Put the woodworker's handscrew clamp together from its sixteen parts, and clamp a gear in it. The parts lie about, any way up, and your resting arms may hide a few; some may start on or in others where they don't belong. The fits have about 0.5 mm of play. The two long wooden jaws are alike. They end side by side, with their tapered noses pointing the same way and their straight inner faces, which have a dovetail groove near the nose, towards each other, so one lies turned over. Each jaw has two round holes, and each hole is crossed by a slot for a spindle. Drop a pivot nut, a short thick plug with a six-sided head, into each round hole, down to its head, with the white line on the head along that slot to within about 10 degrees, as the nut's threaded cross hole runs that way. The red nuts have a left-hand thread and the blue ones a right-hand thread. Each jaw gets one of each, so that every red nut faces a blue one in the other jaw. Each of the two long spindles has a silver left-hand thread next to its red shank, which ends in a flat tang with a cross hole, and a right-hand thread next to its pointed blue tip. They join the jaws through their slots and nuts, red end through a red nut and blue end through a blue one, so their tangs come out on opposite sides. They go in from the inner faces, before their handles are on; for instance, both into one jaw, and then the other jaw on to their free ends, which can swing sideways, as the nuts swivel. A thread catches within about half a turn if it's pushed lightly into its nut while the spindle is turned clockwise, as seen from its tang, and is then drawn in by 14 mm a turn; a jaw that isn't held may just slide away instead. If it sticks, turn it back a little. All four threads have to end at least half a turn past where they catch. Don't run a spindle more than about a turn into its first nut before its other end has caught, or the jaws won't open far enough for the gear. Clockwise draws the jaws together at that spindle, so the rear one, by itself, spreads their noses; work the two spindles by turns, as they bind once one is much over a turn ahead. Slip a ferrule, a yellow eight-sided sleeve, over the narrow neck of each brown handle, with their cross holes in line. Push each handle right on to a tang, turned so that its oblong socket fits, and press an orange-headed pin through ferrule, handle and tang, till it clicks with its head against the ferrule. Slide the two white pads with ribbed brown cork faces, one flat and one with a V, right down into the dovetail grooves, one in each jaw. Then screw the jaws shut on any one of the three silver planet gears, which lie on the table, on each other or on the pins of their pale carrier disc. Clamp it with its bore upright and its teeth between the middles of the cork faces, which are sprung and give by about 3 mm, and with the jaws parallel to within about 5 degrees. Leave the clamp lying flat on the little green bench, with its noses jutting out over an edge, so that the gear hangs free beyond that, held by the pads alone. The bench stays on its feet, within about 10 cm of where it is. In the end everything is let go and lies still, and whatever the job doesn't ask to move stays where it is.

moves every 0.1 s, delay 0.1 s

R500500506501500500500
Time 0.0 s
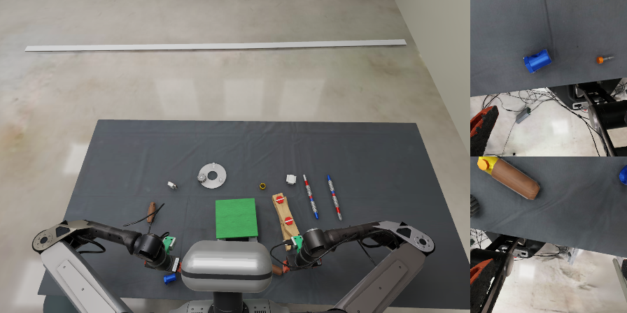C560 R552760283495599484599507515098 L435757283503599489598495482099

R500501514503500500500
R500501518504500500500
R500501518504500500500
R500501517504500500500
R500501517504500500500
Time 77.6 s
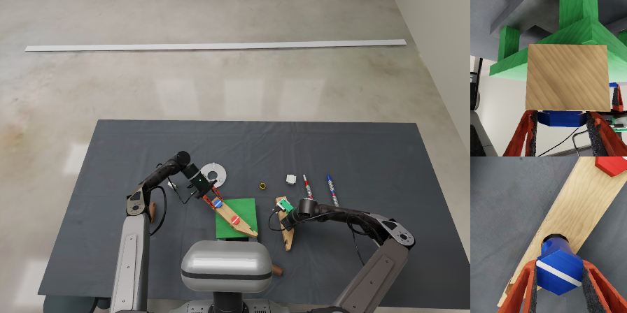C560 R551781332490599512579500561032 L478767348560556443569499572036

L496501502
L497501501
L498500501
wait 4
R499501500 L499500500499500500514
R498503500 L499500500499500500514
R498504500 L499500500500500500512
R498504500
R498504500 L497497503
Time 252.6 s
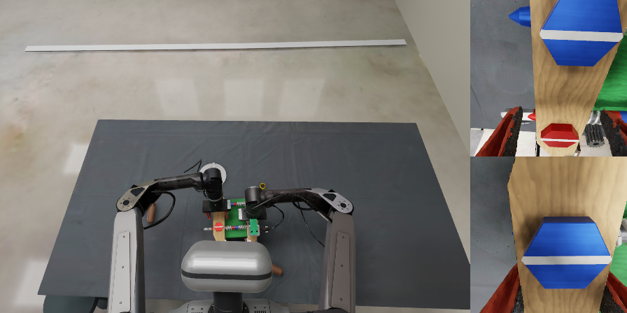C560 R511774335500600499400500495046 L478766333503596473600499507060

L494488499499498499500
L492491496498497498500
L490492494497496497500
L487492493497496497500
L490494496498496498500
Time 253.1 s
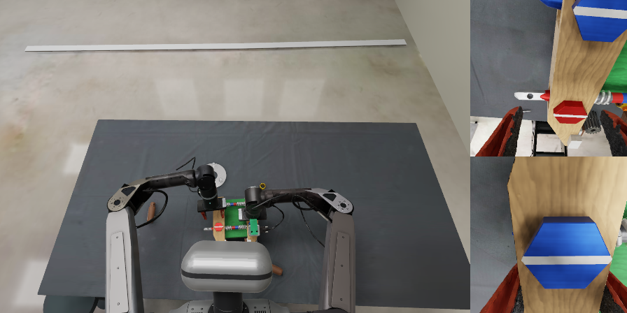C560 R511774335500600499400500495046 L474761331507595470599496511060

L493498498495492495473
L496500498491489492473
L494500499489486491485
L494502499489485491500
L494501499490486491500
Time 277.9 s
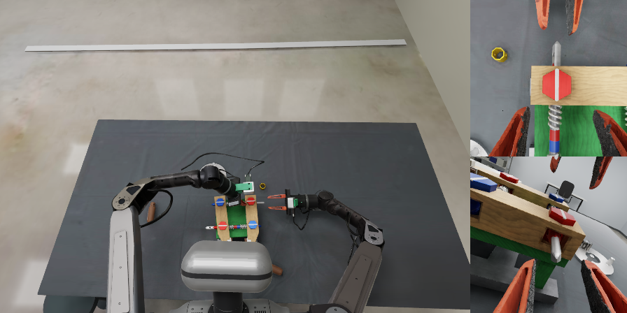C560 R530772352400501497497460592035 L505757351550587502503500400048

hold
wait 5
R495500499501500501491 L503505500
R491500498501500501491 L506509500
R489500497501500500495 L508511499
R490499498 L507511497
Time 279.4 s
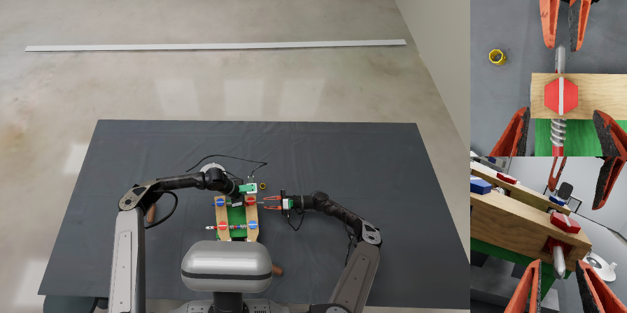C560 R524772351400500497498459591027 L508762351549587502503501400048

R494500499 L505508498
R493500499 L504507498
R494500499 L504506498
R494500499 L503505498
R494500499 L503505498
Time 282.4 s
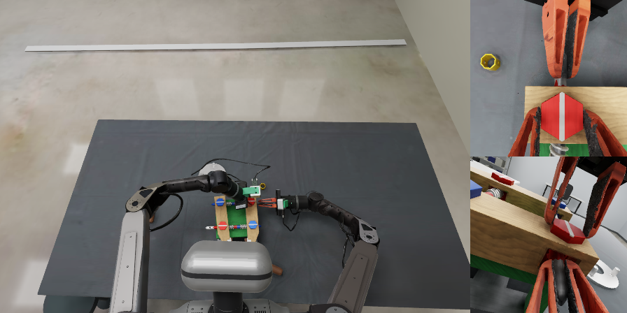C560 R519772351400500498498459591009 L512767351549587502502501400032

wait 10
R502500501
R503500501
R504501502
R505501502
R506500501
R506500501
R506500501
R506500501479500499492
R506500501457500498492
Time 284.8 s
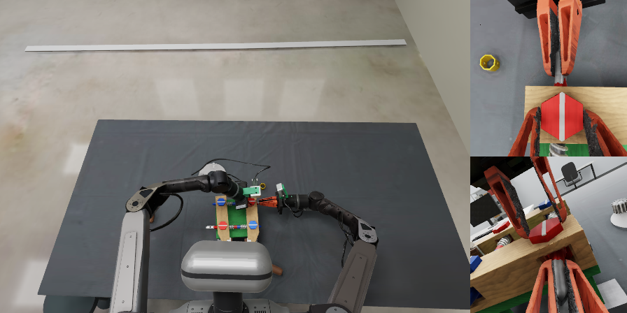C560 R520772351400500498499553585009 L512767351550587501502500400032

R505500499452499498492
R505500499452500498492
R505499499452499498492
R505499499451499498492
R505498499452499498492
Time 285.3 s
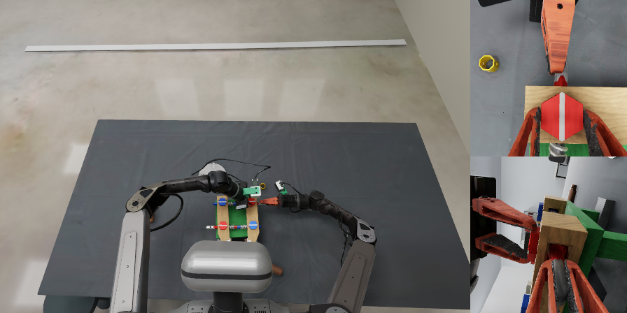C560 R521772351400501498500600508009 L512767351550587501502500400032

R505498499452500498492
R505498500452500498492
R506498501452500498492
R506497501452500498492
R506497501452500498492
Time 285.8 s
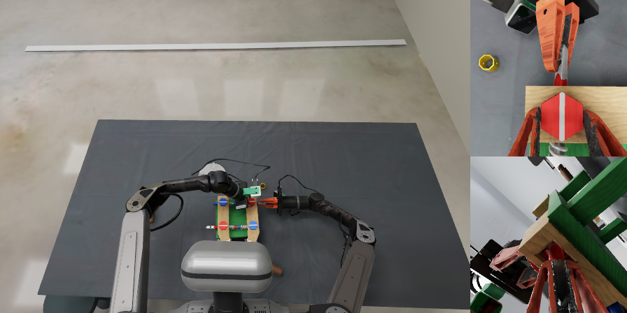C560 R521773351400501498502565424009 L512767351549587501502500400032

R507496501452500498492
R507496501452500498492
R507496501452500498492
R506496501474500499492
R506496502495500500492
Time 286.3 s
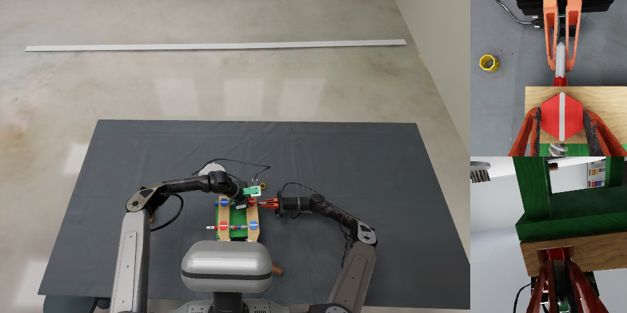C560 R522773351400501498502484401009 L512767351549587501502501400032

R505496502
R505496502
R505496502
R505496502
R505497501
R505497501
R503498501
R502498501
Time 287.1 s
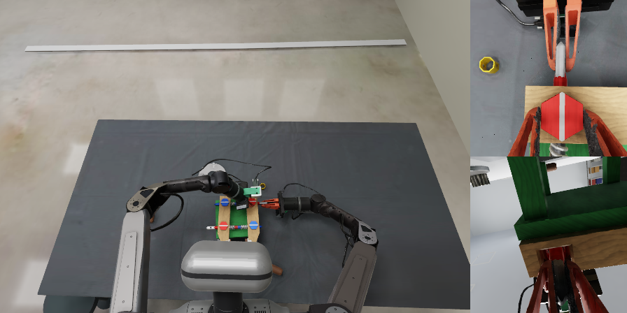C560 R523773351400501498502481402009 L513767351550586501502501400032

R501498501
R500498501
R500498500
R500498500 L498501500
hold
R501499501
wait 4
R499499501
R498499500
R497499500
R496499500
R495499500
R494499500
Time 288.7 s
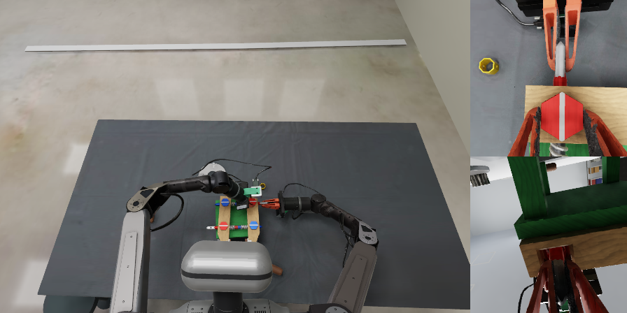C560 R523773351400501498502482402009 L513767351550586501502501400032

R494499500
R493499500
R492499500
R492499500
R492499500480500500492
R493499500461500499492
R494499500456500498492
R494499500455501498492
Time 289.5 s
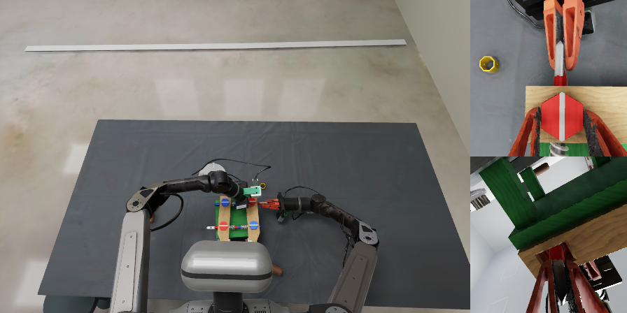C560 R523773350400501497502446416009 L512767351550587501502500400032

R494499500455501498492
R495499501456500498492
R496500501456500498492 L502500500
R496500501456500498492 L502500499
R496500501476501498524 L502500499
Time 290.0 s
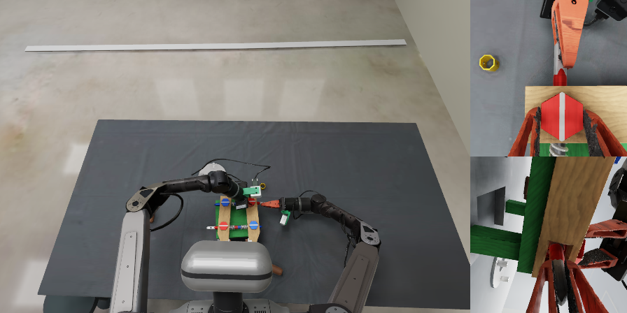C560 R523772350400500497500401487009 L512767351550587501502500400032

R495501501495501499524 L502500500
R495503501500501499517 L502499500
R494508500 L502500499
R494509499
R494509499
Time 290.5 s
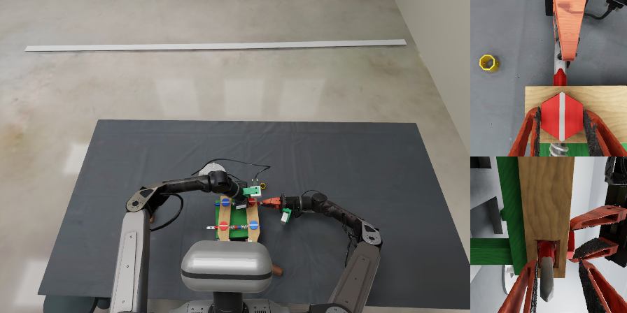C560 R523770351400499497501400500032 L512767351550587501502500400032

R495507500
R496505499
R496503499
R498502499
hold
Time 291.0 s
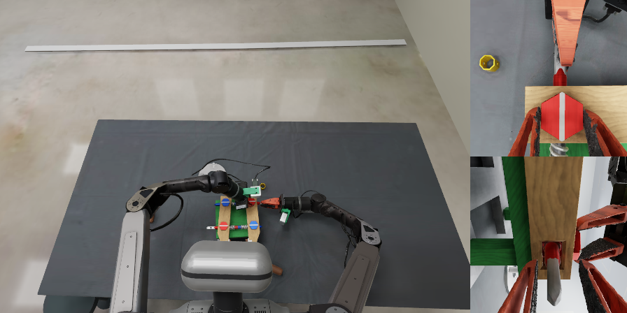C560 R522771351400500498500400500032 L512767351550587502502501400032

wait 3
R505500501 L501500500500500500518
R511499502 L501500500500500500518
R516499502 L501499499500500500515
R518499503 L501498499
R518499504 L501498499
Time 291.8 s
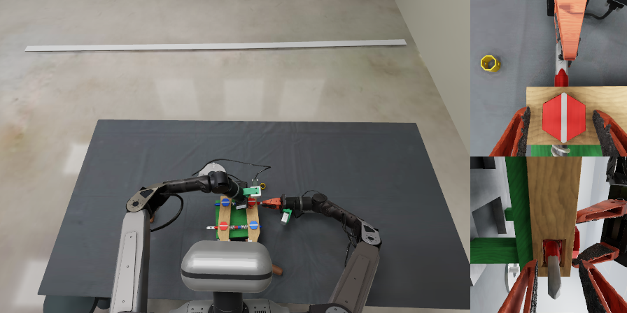C560 R524772351400500497500400500032 L512768351550587502502501400048

R516497507502501499521
R514494510503500498521
R513492512504500497511
R513490514504501497500
R510492510503500498500
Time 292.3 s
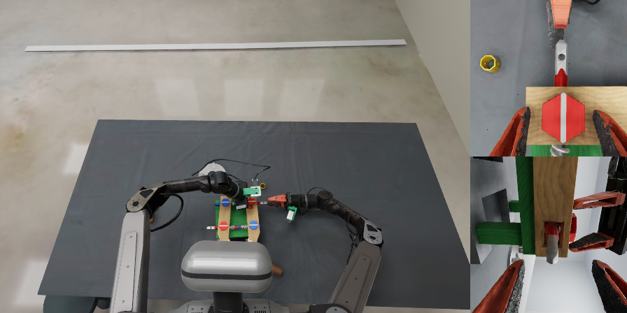C560 R529771354400503497498400497052 L512768351550587502502501400048

R506493510503500498500 L496495500
R501493512504500497500 L493490499
R498491514504500497500 L490486501
R495490515505500498500 L489486501
R496492512504500498500 L492491500
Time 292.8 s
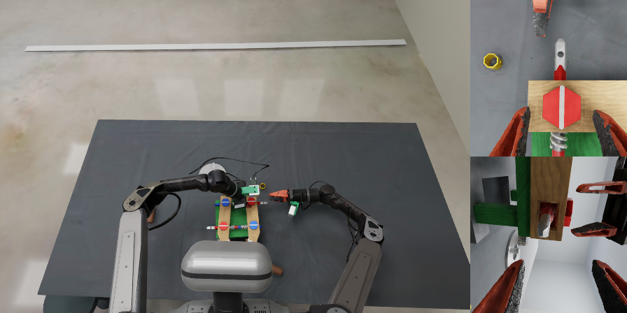C560 R531768358400507497493401491052 L510764351550587502503501400048

R498495507503499498500 L490493500500499500506
R500497504504497497500 L488493499500499500506
R500497503505496497500 L485491501
R499495503505496498500 L484491501500498500500
R499495502505496498500 L484492500
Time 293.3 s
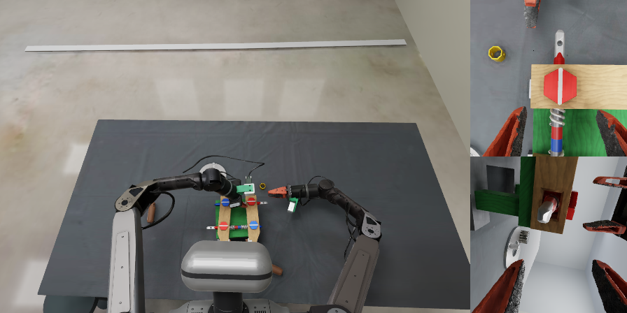C560 R530768361401513494488402485052 L505761351550586502504500400054

R499496502503497498500 L488494500
R500497502503498498500 L488497501500498501500
R500497502504497498500 L486499500
R501497502504497498500 L483500500501498501500
R500496502504497498500 L482500500501497501500
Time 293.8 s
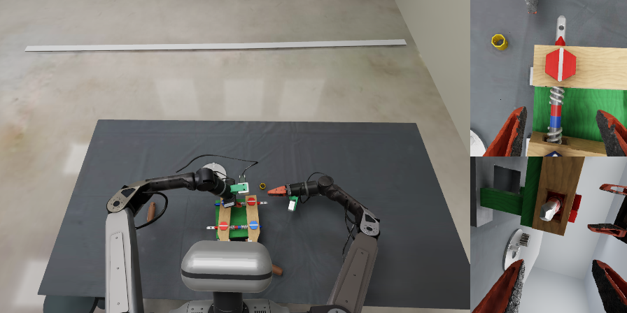C560 R530768361402517490485403478052 L500759350550587503507499400054

R500497502504496498500 L482500500500497500500
R500497502504496498500 L483500500500497500500
R499497503504497498500 L483501500500497500500
R499496502503497499500 L486501499
R500497502503497499500 L486500500500498501500
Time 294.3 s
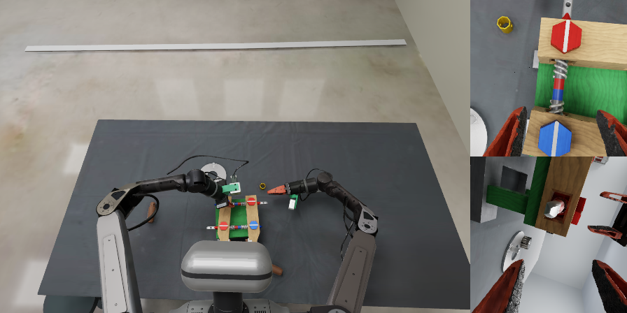C560 R530768361403522486483406472052 L492759350549587505512499401054

R500497502504497498500 L485500500500497501500
R499497502504497498500 L484500499
R500496502504497498500 L482501499501497500500
R500497502504496498500 L482501500501497500500
R500497502504496498500 L483501499500497501500
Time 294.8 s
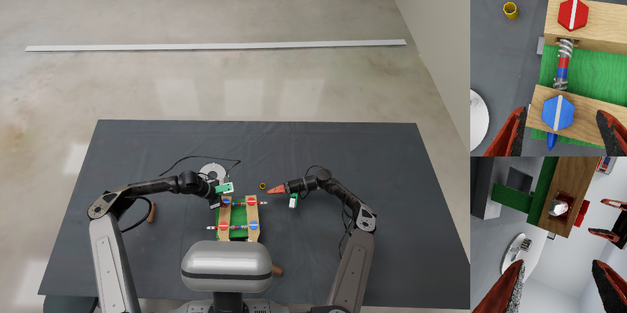C560 R530768362405526483481408466052 L485759350548587508517499401054

R499497503504497498500 L483502499
R499496502503498498500 L488501499500499500500
R500496502504497498500 L486502499500497500500
R501497502505495497500 L485502498500496500500
R500497502505494496500 L483502498500495501500
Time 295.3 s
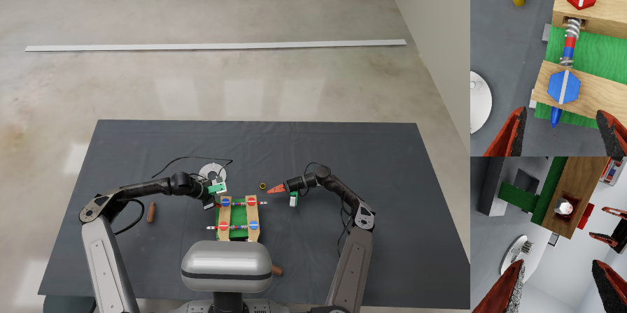C560 R530768362407532480479411460052 L478759350548587510521499402054

R499496503506495496500 L483503498500495501500
R499495503505496498500 L486502498500496501500
R499496503506495497500 L485503498499494501500
R499498503507493496500 L484503499499491501500
R499496503507493496500 L483503499499490501500
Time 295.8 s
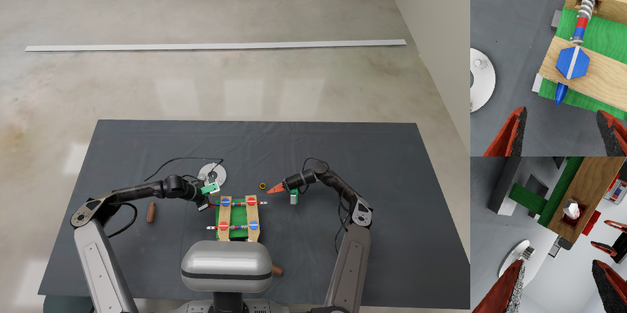C560 R530768363412540475477417450052 L472759350546588514532498405054

R498496503506495496500 L486503498499492501500
R499496503506494496500 L486503498499492501500
R500496503507494496500 L485504498499491501500
R498496504507493496500 L483504498500490502500
R499496503506494496500 L486503498500492502500
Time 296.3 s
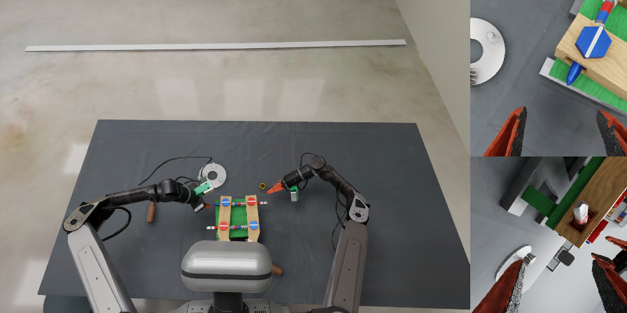C560 R530768364418550471476425439052 L465760350542589520548497412054

R497496503506495496500 L487503498499493501500
R498496502507494496500 L485504498499491501500
R498496502508493496500 L483504498499490501500
R497496501506494496500 L486503498500492501500
R498496501506494496500 L486503498500492501500
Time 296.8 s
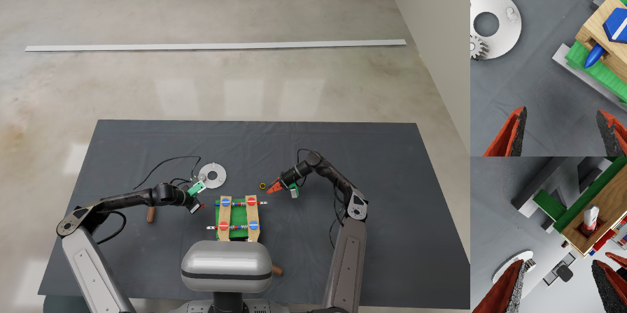C560 R530768365426560470476434429052 L458761350537590525561497421054

R499497502507493496500 L485504497499491501500
R499496503507493496500 L483504498499490502500
R498496502505494496500 L486503498499492502500
R498496502506494496500 L487503498499492501500
R498497502507493496500 L485504498499491501500
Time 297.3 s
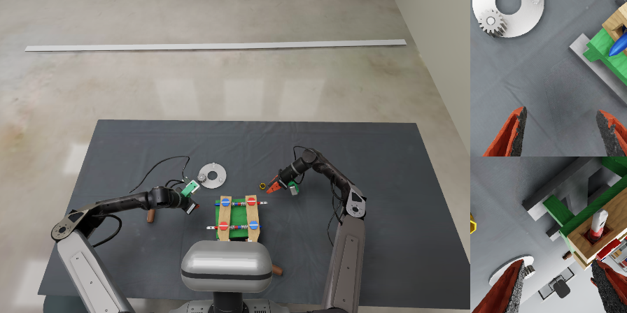C560 R529768366434568469479444420052 L452762349531591529574497432054

R499496502507493496500 L483504498499490501500
R499496502506494497500 L487503498500492501500
R499497502506494496500 L487503498500492501500
R499498502507494495500 L486504497499491501500
R498497502507493495500 L483505498499490502500
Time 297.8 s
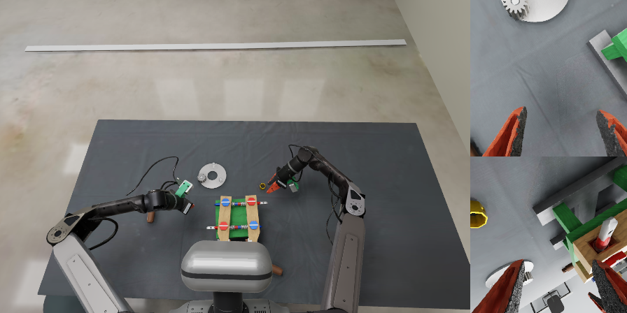C560 R529769367443577471484454413052 L445764349525591533584496446054

R499496502506494497500 L486504498499492502500
R499496503506494497500 L487504498499492501500
R499498503507494495500 L486504498499491501500
R499498503507493495500 L484505497499490501500
R498496502505494497500 L487504498500492501500
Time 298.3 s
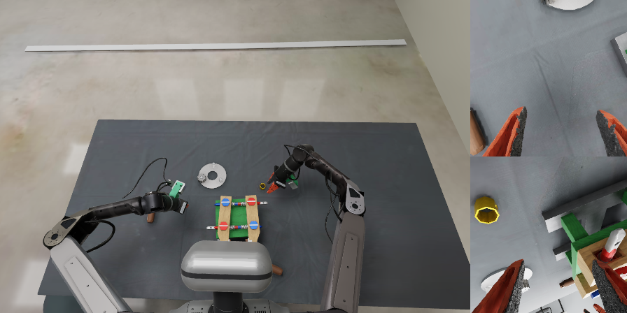C560 R529769368452584474490466407052 L438765349518592534592497461054

R498497502506495496500 L487505498499493501500
R499498502507494495500 L486506498499491501500
R499497502507493496500 L484507498499490502500
R500497503506495497500 L487505498499493502500
R499497502505496497500 L488505498500496501500
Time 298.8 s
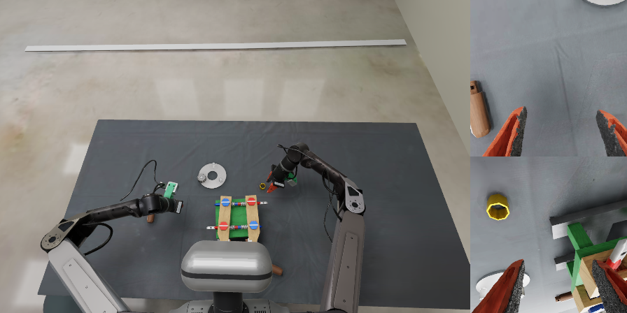C560 R529769369461590479497476403052 L432768348511593535597498476054

R500498502504496497500 L486507499500497500500
R500497502504496497500 L484509498500497500500
R499498501504496497500 L484508500500497501500
R499498501504496498500 L485507500500497501500
R500498501504496498500 L485507500
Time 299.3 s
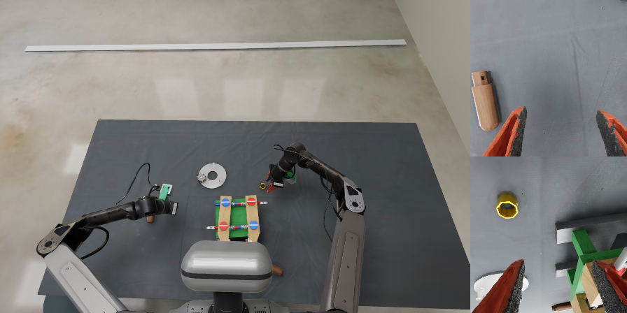C560 R529769370467593483502483401052 L426770347508593535598499481054

R500498501503497498500 L487507500500498500500
R501497502503497498500 L486507500500497500500
R502498502503497498500 L486508500500497500500
R501498501504497497500 L484510499499497501500
R501498501504497497500 L484510499499497501500
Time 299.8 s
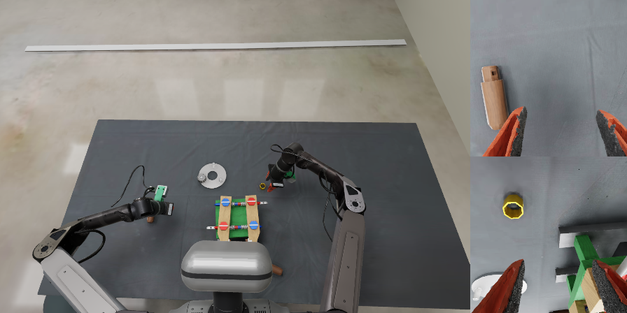C560 R529769371471595487507488401052 L421774347507593535599499485054

R502498501503497498500 L485509500500497501500
R503498501503497498500 L484509500
R503498501503497497500 L484509499500497500500
R503498501503497498500 L487508499
R502498501503497498500 L487508500500497501500
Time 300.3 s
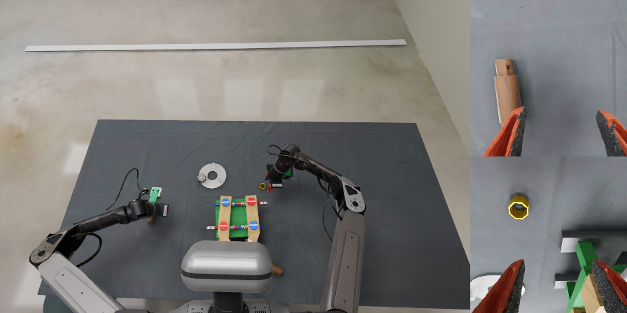C560 R529770371476597491512494401052 L414778347505594535599499489054

R502498501503497498500 L486509500
R503498502503497497500 L485509499500497501500
R503498502504497497500 L484509499500497501500
R502498501504497497500 L484509499500497500500
R502498501503497498500 L484510499500497500500
